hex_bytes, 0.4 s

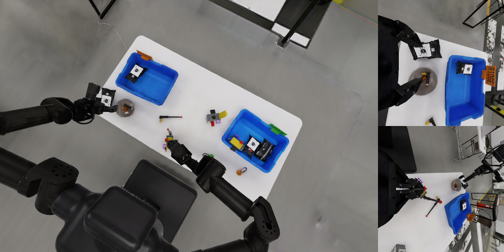R -105 1032 88, -51 70 49, 70 0 72, 0. L -462 1069 325, 17 89 42, 92 1 -39, 98. Camera 1152, 0 98 17, 100 0 0

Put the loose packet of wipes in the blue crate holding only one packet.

800800800800800800FFF7A86BD83B8927FE6CB101
